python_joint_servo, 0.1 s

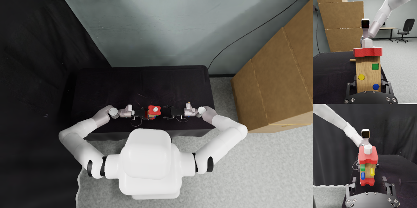R joints 63 55 -113 -78 82 -53 61, 335 -110 153, 2 100 5, 100 -2 2, 70. L joints -55 51 98 -87 -59 -32 -42, 335 0 136, -1 -100 -9, -100 2 -1, 58. Camera 19 -23 1189, 35 -2 -94, -4 -100 1
right.servo_j([1.099, 0.964, -1.979, -1.358, 1.436, -0.923, 1.056])
right.gripper.move(0.070)
left.servo_j([-0.961, 0.883, 1.702, -1.512, -1.027, -0.554, -0.728])
left.gripper.move(0.058)

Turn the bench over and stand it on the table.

right.servo_j([1.087, 0.950, -1.970, -1.374, 1.422, -0.925, 1.017])
right.gripper.move(0.071)
left.gripper.move(0.018)
